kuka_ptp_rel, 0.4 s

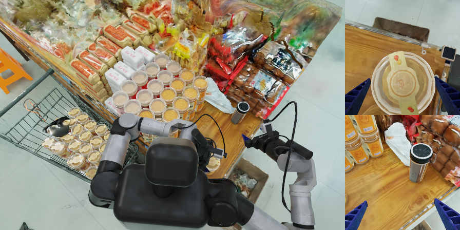R joints 39 -67 -57 -123 -107 57 -114, 342 -411 239, 74 32 -59, 39 -92 -1, 103. L joints -91 18 -69 -100 82 60 94, 207 -223 124, -16 -55 -82, -96 27 0, 101. Camera -96 -38 1200, 46 3 -89, 8 -100 0

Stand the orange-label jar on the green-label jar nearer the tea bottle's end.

L: PTP_REL {A1 -1.23, A2 0.56, A3 1.50, A4 -0.61, A5 1.50, A6 1.41, A7 -0.44}
L: GRIP(103.4)
